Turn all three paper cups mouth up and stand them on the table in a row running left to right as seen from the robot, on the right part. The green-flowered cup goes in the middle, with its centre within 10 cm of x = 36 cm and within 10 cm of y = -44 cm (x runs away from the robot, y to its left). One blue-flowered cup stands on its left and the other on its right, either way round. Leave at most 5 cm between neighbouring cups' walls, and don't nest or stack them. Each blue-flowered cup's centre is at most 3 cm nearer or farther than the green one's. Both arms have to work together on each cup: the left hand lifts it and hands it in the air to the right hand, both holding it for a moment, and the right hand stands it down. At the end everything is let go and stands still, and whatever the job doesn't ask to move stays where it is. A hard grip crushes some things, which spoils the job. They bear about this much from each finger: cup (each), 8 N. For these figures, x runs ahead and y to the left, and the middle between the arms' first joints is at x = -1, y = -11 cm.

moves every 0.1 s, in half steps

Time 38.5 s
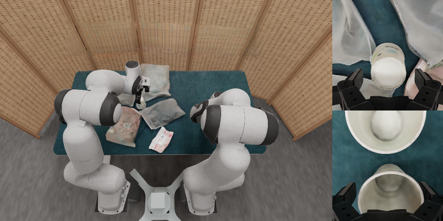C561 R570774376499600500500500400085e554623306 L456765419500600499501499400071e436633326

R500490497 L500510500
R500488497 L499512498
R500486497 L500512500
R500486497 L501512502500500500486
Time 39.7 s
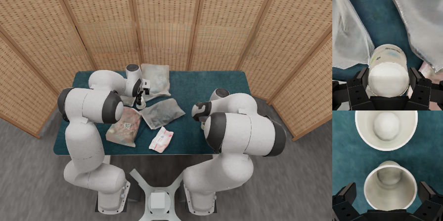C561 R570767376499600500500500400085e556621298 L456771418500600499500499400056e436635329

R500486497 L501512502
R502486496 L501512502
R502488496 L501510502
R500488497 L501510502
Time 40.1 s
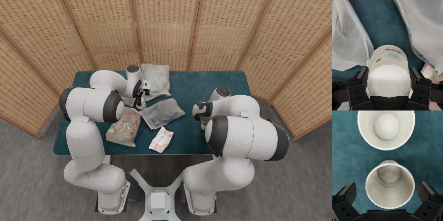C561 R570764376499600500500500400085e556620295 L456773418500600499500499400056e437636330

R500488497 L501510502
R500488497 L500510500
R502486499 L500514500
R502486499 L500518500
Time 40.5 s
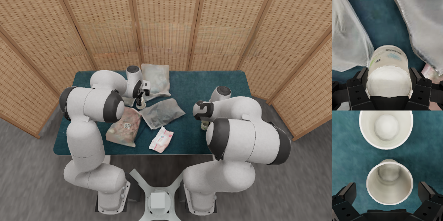C561 R570762376499600500500500400085e556620292 L456773418500600500500500400056e437636331

R502486499 L500520500
R500500500 L500500500
R500500500
hold
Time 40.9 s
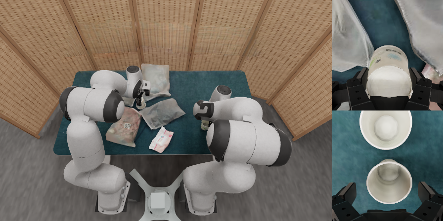C561 R570761376500600500500500400085e556620291 L456774418500600500500500400056e437636331

hold
hold
hold
hold
hold
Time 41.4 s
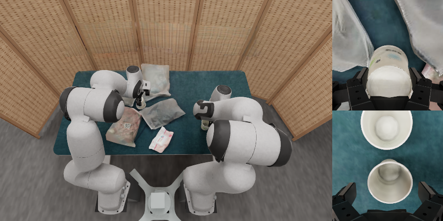C561 R570761376500600500500500400085e556620291 L456774418500600500500500400056e437636330

R499490498 L498490494
R500480500 L498478490
R493456500501500509500 L498446490
R487442499500500514500 L498424494
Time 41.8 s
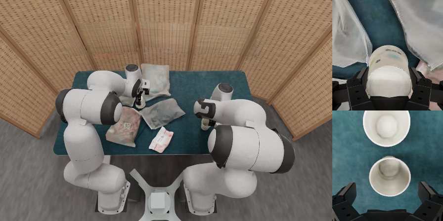C561 R569755376496600500500500400085e557619286 L456766417500600500500500400056e436632326

R476434500500500527500 L505400497499500488500
R466436500500500534500 L508394494498500477500
R465452503500498534500 L517412486498500470500
R471464504500498527500 L525434480498500470500
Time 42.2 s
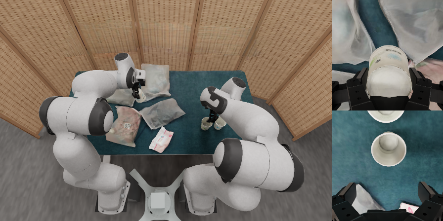C561 R563742376475597500500500400085e560619276 L458746416516599500501500400056e432626314

R475474506499500523500 L533452481500502473500
R468472510501500529500 L538454481500502468500
R465470513500500534500 L542454473500500461500
R462478515501500536500 L549472468500500458500
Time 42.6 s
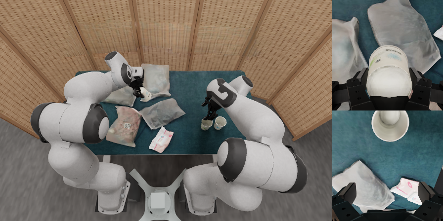C561 R556736377455589500500500400085e561620277 L467736411540592500501499400056e430623307

R463490517500498534500 L547490469501500460500
R460498516501500536500 L551500471501500460500
R464498518501500536500 L548498474502500457500
R465498517501500536500 L546496472503500459500
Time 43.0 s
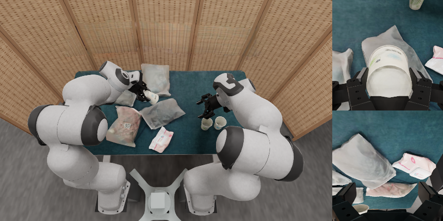C561 R547735379433574499500499400085e561620285 L477735404565576500501499400056e430622305

R465500517501500536500 L546496472503500459500
R465500520503500535500 L548496474501500460500
R464500518501500533500 L548498474501500460500
R464500518500500534500 L544498476501500460500
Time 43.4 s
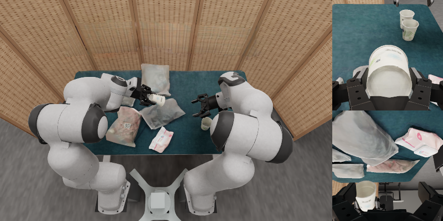C561 R539735382416555499501499400085e559621298 L487735398584554500501499400056e429623308

R465500517501500536500 L546498475503500459500
R467500519503502535500 L547496477503500459500
R469500519501502533500 L544498476501500460500
R482500513501500519500 L526498489501500477500
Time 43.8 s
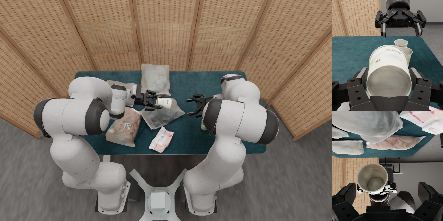C561 R531734384406533499501499400085e556625312 L496734392596529500500499400056e429626314

R486502512502500516500 L521498492501498480500
R482496513501502519500 L525492490501498477500
R481500511501502522500 L529498482502500474500
R490510510501500512500 L514506492501500484500
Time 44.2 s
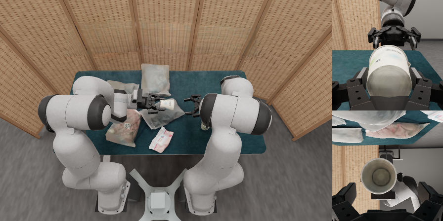C561 R527734385402521499501499400085e555629319 L501734389599514500501499400056e429628319

R490500510502500513500 L512494499502500486500
R488496511502502516500 L512494499502498486500
R490504510502502516500 L514500495500498486500
R490508510502500513500 L511502495500500486500
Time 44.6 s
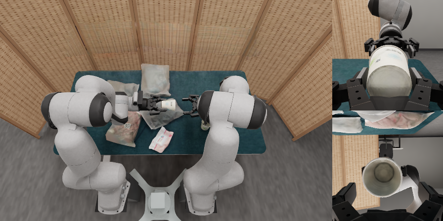C561 R525734386401510499501500400085e554632325 L503734388600505501501499400056e429630323

R491500511501500512500 L509496499501500487500
R493500510501502512500 L504498502501498492500
R493502507502502516500 L502498503
R496504505501502512500 L501496502
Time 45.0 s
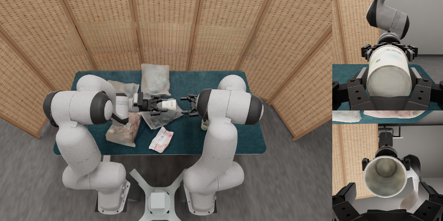C561 R522733387400500499501499400085e554635329 L504734388600501501501499400056e428631325

R502506506
R502500506
R501498504
R502504503
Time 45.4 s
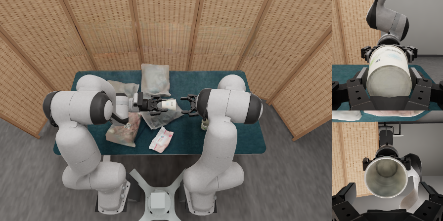C561 R522733388400499499501500400085e554636330 L504733388600500501501500400056e428631325

R501506502
R501504502
hold
hold
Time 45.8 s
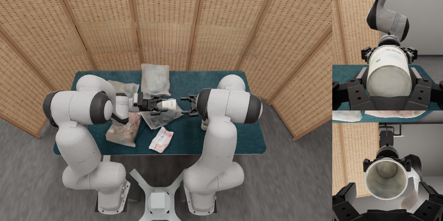C561 R523734388400500500500500400085e554636331 L504733388600500501501500400056e428631325

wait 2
R482502503
R463502504
R452502502
R457500498
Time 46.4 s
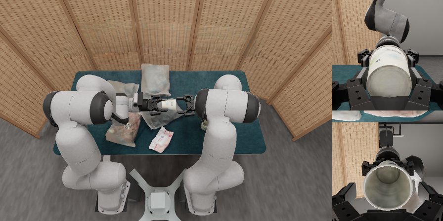C561 R515734388400500499501500400085e552636330 L504733388600500501501500400056e428631325

R470498499
R477498499
R486500500
R487498499
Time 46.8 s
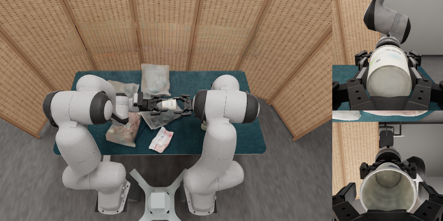C561 R511734388400500500500500400085e551635329 L504733388600500501501500400056e428631325

R489498498
R484498499
R483500500
R487500499
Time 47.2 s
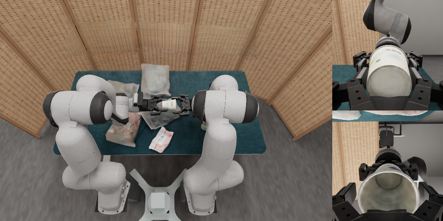C561 R508734388400500499501500400085e550635329 L504733388600500501501500400056e428631325

R493498497
R496498498
R496498498500500500482
R494500499499500498482
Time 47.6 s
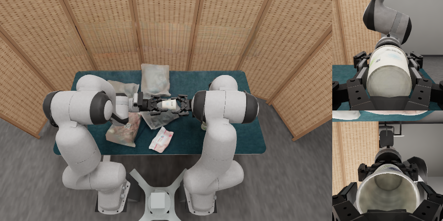C561 R508734388400500499501500400077e550634329 L504733388600500501501500400056e428631325

R497500500499500498486
R497498500500500500495
hold
hold
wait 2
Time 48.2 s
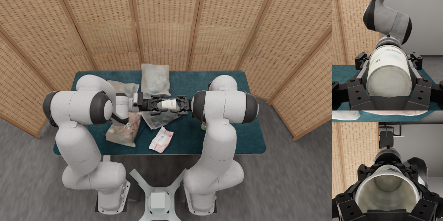C561 R507734388400500499501500400067e550634328 L504733388600500502502500400056e428631325

L502502499500502500529
L500502500500502500529
L501500502500500500525
L500500503500500500516
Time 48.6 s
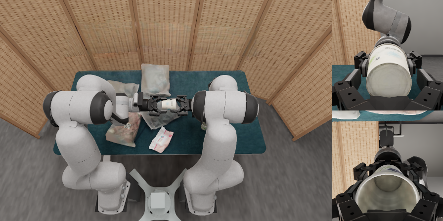C561 R507734388400500499501500400067e550634328 L504733388600500501501500400081e428631325

L501500502500500500507
L500500500
L500500500
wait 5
R504500499500500497500 L493500500
R510500500 L486500500
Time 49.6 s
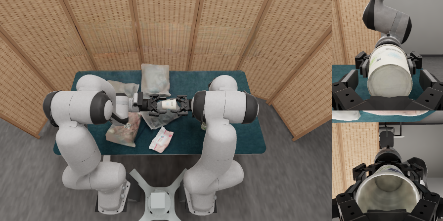C561 R508735388400501500500500400067e550634327 L503733388600500501501500400084e428631325

R526500499500500483500 L463498499
R539500500499500471500 L446498499
R545494495501500463500 L433498498
R544496489501498463500 L436498496
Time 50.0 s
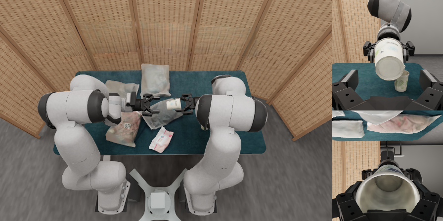C561 R516735388402522500500500400067e552628318 L492734388600500501501500400084e424631325

R543506482500498461500 L438498495
R545502480500500461500 L436496496
R547500477501500460500 L437496498
R547498477501500460500 L440498498
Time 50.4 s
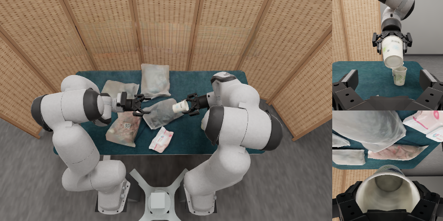C561 R526736385413549500500500400067e556622302 L479733388600500501501500400084e420631325

R547502477500500461500 L460498499
R547504477498500460500 L473500500
R547510477500498458500 L492500499
R545514478501498460500
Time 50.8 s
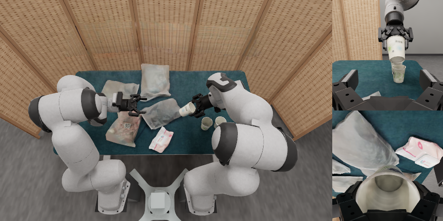C561 R536737381431573500501500400067e559620288 L474733388600500501501500400084e418632325

R545526478500500461500
R545534478500500458500
R535542480500500458500
R526546482501500460500
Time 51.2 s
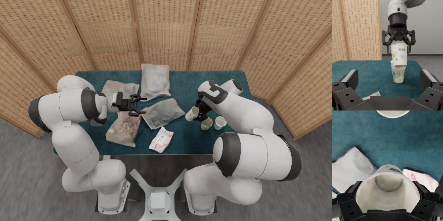C561 R544745377455589499501500400067e559619282 L474733388600500501501500400084e418632325

R518556487501500460500
R514560495500500458500
R507566500500500458500
R507568503502500457500
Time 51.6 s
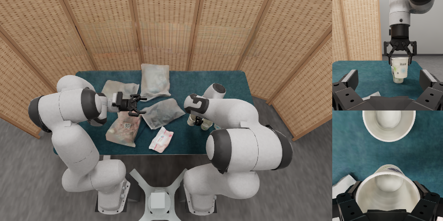C561 R546758376483599500501500400067e555619288 L474733388600500501501500400084e418632325

R507566500502500464500
R507564500501500470500
R508556504500500483500
R503550505501500494500
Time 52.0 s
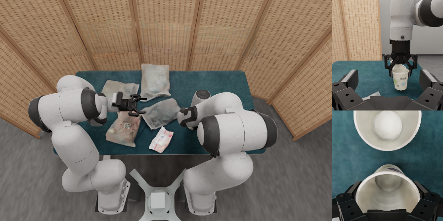C561 R547771375500600500501500400067e550621300 L474733388600500501501500400084e418632325

R502532506
R501520504
R500506503
hold
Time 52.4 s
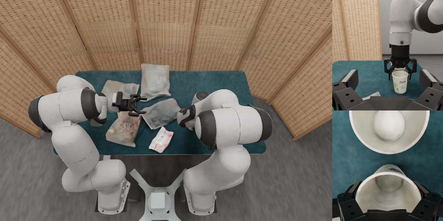C561 R547774375500600500501500400067e549623305 L474733388600500501501500400084e418632325

hold
hold
R501502502500500500518
R501502502500500500518
R500500503502500499515
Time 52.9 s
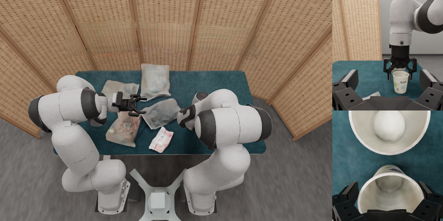C561 R547775376500600500501500400082e549623306 L474733388600500501501500400084e418632325

R498498501500500500506
hold
hold
hold
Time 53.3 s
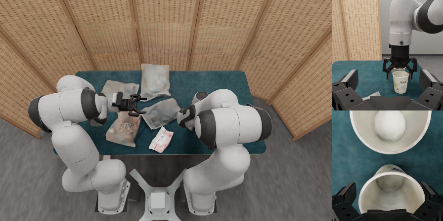C561 R547775376500600500501500400085e550622304 L474733388600500501501500400084e418632325

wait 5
R500498500
R500474500
R500452500
R502432499
R502436496
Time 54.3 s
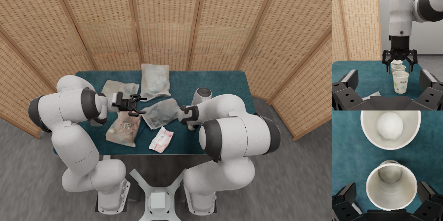C561 R547764376499600500501500400085e551620295 L474733388600500501501500400084e418632325

R502448496
R502462499
R503470500
R501474502
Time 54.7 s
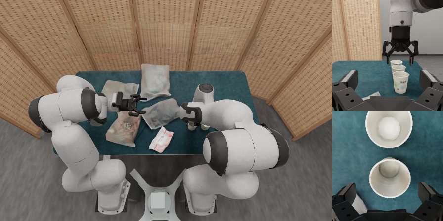C561 R547756376499600500501500400085e553619286 L474733388600500501501500400084e418632325

R500476500
R500482500
R500486500
R501486502
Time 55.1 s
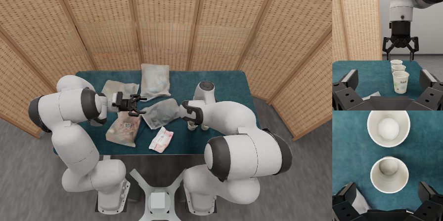C561 R547752376499600500501500400085e554619282 L474733388600500501501500400084e418632325

R501486502
R503490500
R502492499
R500492500
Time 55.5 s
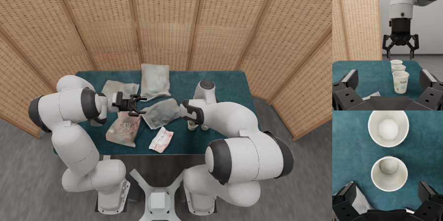C561 R547750376499600500501500400085e554619280 L474733388600500501501500400084e418632325

R500494500
hold
hold
hold
